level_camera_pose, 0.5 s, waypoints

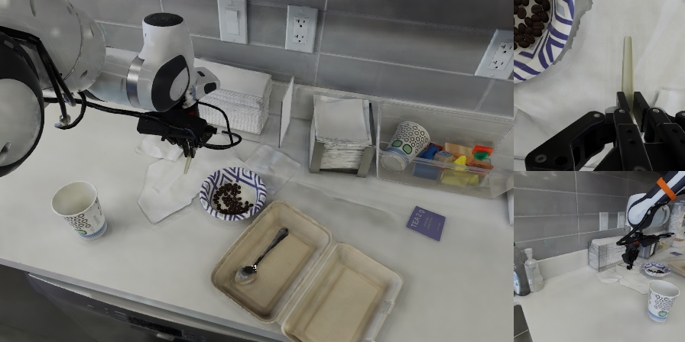R -163 684 651, 0 100 0, -99 0 16, 12. Camera 735, 0 76 65, 100 0 0
R459671413500600500401500516012

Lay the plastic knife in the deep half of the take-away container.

R458668411500600500401500517000
